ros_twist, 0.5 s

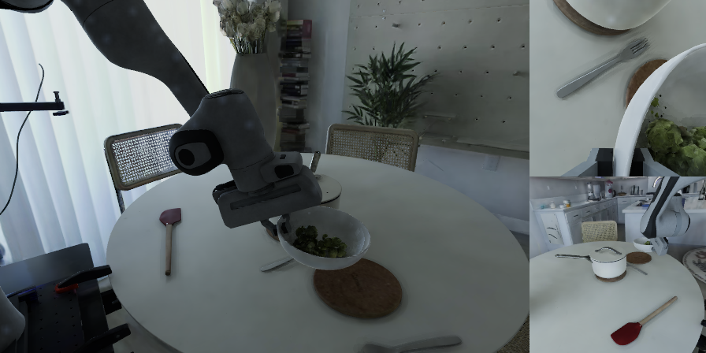R 522 -159 142, 28 -24 -93, 67 -65 36, 9. Camera 189 -600 484, 51 77 -38, 83 -56 -1

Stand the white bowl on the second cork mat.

twist: {linear: {x: 0.066, y: -0.047, z: -0.055}, angular: {x: -0.01, y: 0.00, z: 0.00}}
gripper: {position: 0.000}
